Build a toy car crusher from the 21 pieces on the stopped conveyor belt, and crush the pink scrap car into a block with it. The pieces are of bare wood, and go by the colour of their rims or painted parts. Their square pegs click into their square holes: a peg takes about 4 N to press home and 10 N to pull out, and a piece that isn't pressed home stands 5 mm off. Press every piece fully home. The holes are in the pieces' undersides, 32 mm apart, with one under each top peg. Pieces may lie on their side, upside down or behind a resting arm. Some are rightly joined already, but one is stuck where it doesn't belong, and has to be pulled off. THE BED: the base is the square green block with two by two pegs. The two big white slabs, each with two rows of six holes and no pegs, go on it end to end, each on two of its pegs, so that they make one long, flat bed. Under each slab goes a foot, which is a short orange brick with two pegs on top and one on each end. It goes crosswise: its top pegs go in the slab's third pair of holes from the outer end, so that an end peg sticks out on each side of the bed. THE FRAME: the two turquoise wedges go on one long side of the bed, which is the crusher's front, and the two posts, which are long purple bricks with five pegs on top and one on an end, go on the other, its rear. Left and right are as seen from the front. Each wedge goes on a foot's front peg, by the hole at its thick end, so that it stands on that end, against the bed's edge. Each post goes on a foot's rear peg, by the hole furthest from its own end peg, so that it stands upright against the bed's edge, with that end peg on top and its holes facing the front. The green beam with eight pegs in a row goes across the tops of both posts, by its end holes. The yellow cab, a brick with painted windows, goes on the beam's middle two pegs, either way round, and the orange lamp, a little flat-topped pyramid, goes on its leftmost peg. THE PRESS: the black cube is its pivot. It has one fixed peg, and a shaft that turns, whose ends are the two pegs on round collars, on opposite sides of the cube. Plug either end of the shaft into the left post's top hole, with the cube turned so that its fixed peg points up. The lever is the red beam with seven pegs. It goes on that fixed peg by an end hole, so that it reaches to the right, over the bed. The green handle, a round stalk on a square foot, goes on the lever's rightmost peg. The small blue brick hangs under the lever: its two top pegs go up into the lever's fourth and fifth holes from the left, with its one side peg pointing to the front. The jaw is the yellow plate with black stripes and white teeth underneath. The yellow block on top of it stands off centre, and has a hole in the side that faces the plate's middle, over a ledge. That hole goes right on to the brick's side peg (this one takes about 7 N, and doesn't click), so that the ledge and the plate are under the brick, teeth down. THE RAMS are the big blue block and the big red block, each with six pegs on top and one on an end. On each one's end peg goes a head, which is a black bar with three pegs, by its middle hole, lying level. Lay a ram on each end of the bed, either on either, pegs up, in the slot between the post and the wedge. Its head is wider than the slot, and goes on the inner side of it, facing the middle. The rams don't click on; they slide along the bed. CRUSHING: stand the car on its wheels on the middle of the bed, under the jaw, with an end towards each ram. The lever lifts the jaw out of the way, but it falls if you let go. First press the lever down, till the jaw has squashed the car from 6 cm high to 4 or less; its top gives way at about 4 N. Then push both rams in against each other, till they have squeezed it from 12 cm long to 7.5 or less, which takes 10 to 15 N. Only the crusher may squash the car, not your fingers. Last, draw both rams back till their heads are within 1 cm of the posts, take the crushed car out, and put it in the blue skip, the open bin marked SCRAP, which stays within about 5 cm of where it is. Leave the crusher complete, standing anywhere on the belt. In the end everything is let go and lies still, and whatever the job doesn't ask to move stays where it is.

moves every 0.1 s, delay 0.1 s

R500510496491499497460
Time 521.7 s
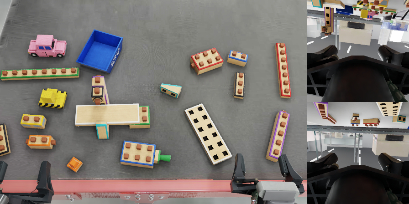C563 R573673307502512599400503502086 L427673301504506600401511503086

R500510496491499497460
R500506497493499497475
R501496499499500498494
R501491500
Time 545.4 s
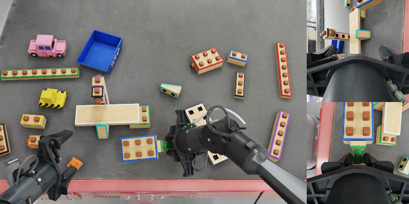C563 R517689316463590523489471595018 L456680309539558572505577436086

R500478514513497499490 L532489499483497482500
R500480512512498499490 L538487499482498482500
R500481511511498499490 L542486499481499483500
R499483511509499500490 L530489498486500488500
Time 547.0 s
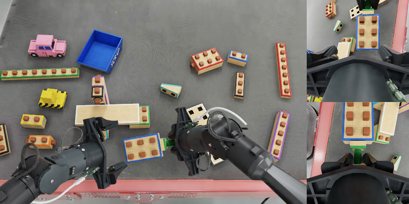C563 R519685316468591528481465592018 L485678312556567549521546414086

R497486512509499502490 L509496493498503499500
R497487512509500502490 L506495493498502499500
R496487512508500502490 L503493494
R496488512508500502490 L502491495
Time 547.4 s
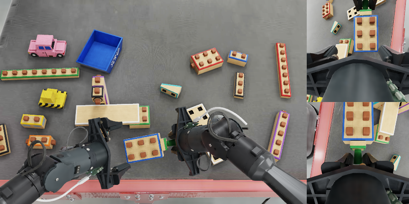C563 R519684316468591528481465592018 L487679312556568547519545413086

R496488512508500502490 L502491495
R496488512508499502490 L502491495
R496488513508499503490 L501492494
R496488513508499503490 L501492494
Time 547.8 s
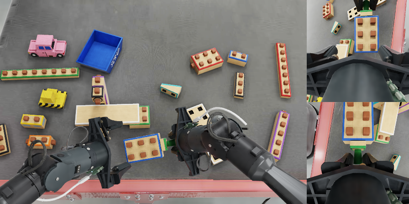C563 R519684316468591528480465592018 L487678312556568547520545413086

R496488513508500503490 L501492494
R496488512508500503490 L501492494
R496488512508500503490 L501493494
R496488513508500503490 L501492494
R496488513508500503490 L501493494
R496488513508501503490 L501493494
R496488513508501503490 L501494494
R496488513508501503490 L500494495
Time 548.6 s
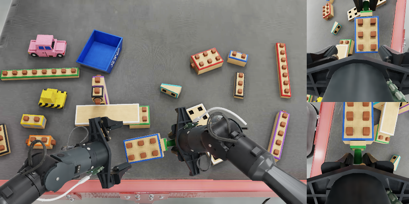C563 R519684316468591528480465592018 L487678312557568547520544413086

R496488513508500503490 L500494495
R496488513508500503490 L500494495
R496488513508499503490 L500494495
R496488513508499503490 L500493495
R496488513508500503490 L500494495
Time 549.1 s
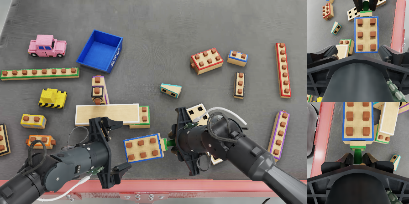C563 R519684316468591528480465591018 L487678312557568547519544412086

R496488512508500503490 L500494496
R496488512508500503490 L500493496
R496488513508500503490 L500494496
R496488513508501503490 L500494496
R496488513508501503490 L500494496
R496488513508501503490 L500494496
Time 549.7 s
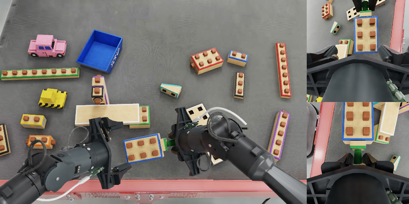C563 R519684316468591528480465591018 L487678312556568546519544412086

R496488513508500503490 L500493496
R496488513508500503490 L500494496
R496488513508500503490 L500494496
R496488513508500503490 L500493496
R496488513508500503490 L500493496
R497488513508500503490 L500494496
R496488513508500503490 L500494496
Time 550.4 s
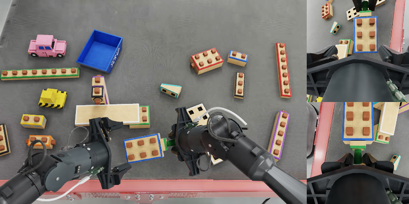C563 R519684316468591528480465592018 L487678312556568546519544412086

R496489512508499502490 L500493496
R497490511507499502490 L500493496
R497490511507500502490 L500494496
R497490511507500502490 L500494496
R497490511507500502490 L500493496
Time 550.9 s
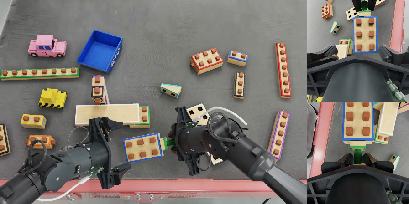C563 R519684317468590529480464591018 L487678312556568546519544412086

R497490511507500502490 L500493496
R497490511507500502490 L500494496
R497490511507500502490 L500494496
R497490511507500503490 L500493496
R497491509505500502490 L500493496
R498494505504500502490 L500494496
R499496504 L500493496
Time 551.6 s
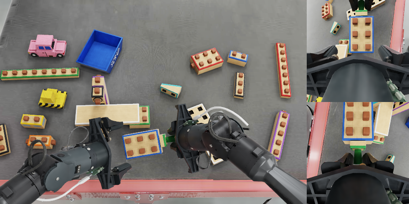C563 R519682319467589532481460590018 L487678312556568546519544412086

R499498503 L500493496
R499499503 L500493496
R500499503 L500494496
R500499502 L500493496
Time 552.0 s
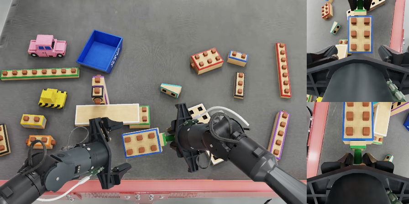C563 R518682319466588533481459589018 L487678312557568546519544412086

R500499502 L500495497
R500499502 L501496498
R500499502 L500496498
R500499502 L500496498
L500496498
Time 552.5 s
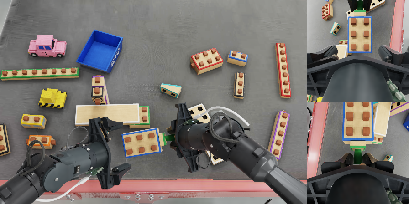C563 R518681319466588534481459589018 L487678311557568546519544412086

L500496498
L500496498
L500496498
L500496498
